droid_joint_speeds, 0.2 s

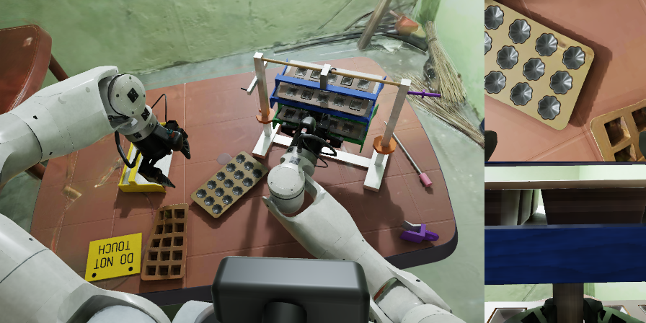R joints 115 87 -135 -85 19 10 -66, 583 -65 196, 94 -33 -1, -33 -94 -1, 14. L joints -47 -43 67 -90 -45 -5 -64, 416 281 184, -6 -22 -97, -96 28 0, 82. Camera -4 -11 851, 54 17 -82, 9 -99 -14

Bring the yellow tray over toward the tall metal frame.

[-0.01, 0.00, -0.01, 0.01, -0.01, -0.02, 0.00, 1.00, 0.00, 0.00, 0.00, 0.00, 0.00, 0.00, 0.00, 0.00]
